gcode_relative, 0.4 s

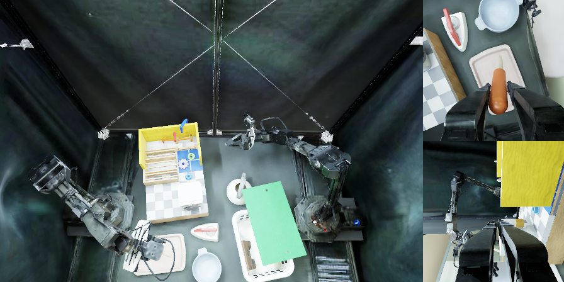R 278 -55 219, -17 99 1, 2 2 -100, 0. L -156 206 266, -9 -44 -89, -97 23 -1, 20. Camera -218 11 1244, 44 0 -90, 2 -100 0

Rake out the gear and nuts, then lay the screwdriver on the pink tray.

T2 G91 G1 X-0.7 Y-0.1 Z-46.9 A-2.0 B1.1 C3.0 S0.0
